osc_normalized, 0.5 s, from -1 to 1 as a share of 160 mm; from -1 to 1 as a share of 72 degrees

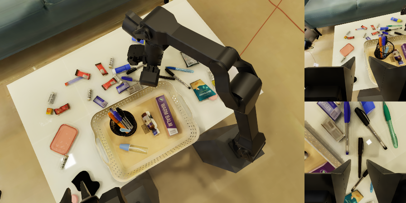R 418 -84 77, 0 3 -100, 76 -65 -2, 31. L 177 249 264, 74 2 -68, -9 -99 -12, 26. Camera 178 60 651, 22 -13 -97, -50 -86 0

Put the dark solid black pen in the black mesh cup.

[0.041, 0.013, -0.041, -0.015, 0.018, 0.009, 0.24, -0.025, 0.039, 0.014, 0.013, 0.014, 0.000, 0.39]
